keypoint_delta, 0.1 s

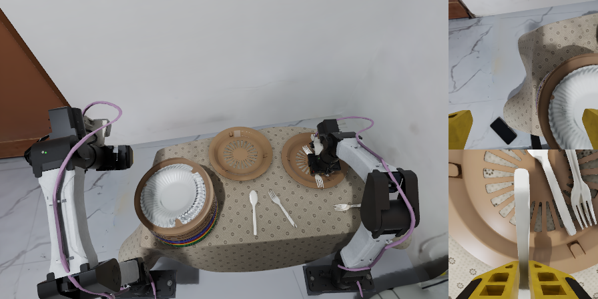R 328 870 481, 0 99 16, 100 0 3, 8. L -330 625 387, -3 87 50, 100 1 5, 94. Camera 943, -1 83 55, 100 1 0

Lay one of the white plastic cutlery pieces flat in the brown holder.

R504509520496496511480497518
